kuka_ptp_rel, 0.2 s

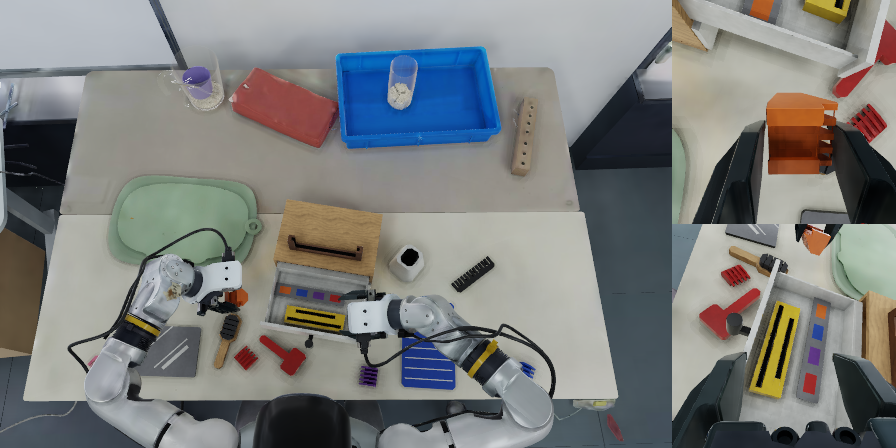R joints -82 -90 79 -29 59 5 42, 231 -50 165, 9 79 -61, 97 7 23, 50. L joints -61 75 -54 3 -36 28 -76, 271 155 105, -5 -54 -84, -98 -11 14, 34. Camera 56 -44 1085, 35 1 -94, 1 -100 -1

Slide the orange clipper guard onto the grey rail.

R: PTP_REL {A1 3.27, A2 0.31, A3 0.13, A4 1.38, A5 -1.74, A6 -7.57, A7 -2.49}
R: GRIP(50.9)
L: PTP_REL {A1 -0.42, A2 -0.30, A3 1.98, A4 -2.01, A5 -5.53, A6 4.87, A7 1.35}
L: GRIP(0.0)
